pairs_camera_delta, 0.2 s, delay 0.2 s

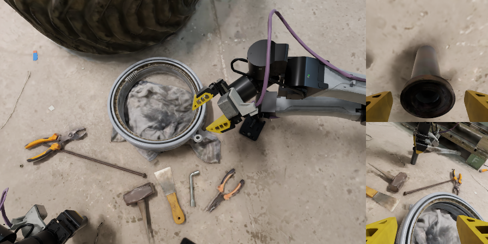R 50 -12 487, -81 56 16, -58 -79 -20, 58. L -334 313 569, 2 21 98, 63 -76 15, 68. Camera 723, 0 -20 -98

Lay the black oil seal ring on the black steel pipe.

R: position x=+0 y=+0 z=+0 grip=+1 | L: position x=-1 y=-11 z=-56 rotation rx=+0.1 ry=-0.2 rz=+0.0 grip=+1
